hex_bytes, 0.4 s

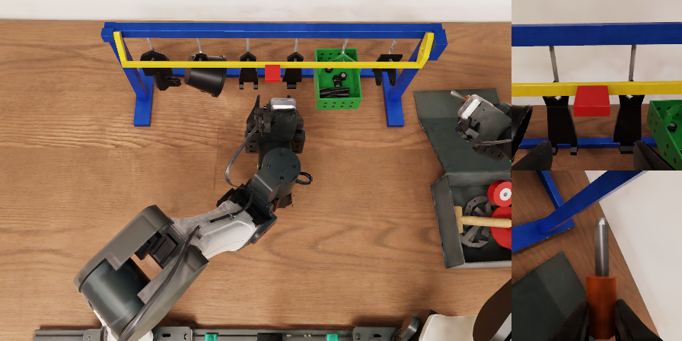R 411 698 372, -21 50 84, 43 -73 54, 17. L 36 687 375, 0 6 100, 100 0 0, 50. Camera 898, 0 94 34, 100 0 0

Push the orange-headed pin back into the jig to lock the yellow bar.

74FAB49EA6079203C9FFF8008007F8800800800791
